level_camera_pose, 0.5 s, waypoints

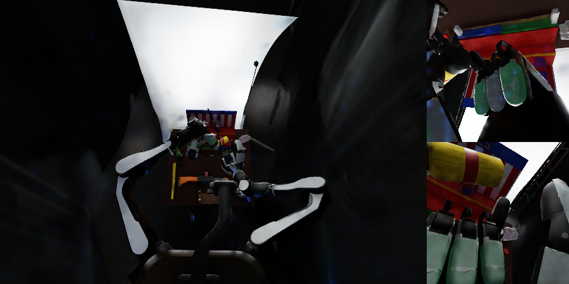R 111 920 578, 51 -28 81, 42 -74 -52, 44, tips 45 106 70, 47 38 75, 21 76 6, 35 74 -11, 48 72 -25. L 9 916 559, 82 57 -1, -41 60 69, 32, tips 31 -98 73, 31 -41 76, 20 -73 13, 36 -71 1, 49 -73 -16. Camera 1123, 1 84 54, 100 -1 0
R528730394551472581542426448044t500500500i500500500m500500500r500500500l500500500 L502729390582557499459560569032t500500500i500500500m500500500r500500500l500500500

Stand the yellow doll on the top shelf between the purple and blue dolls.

R511737387552451571539440430043i500501500 L502729390582557499459560569000
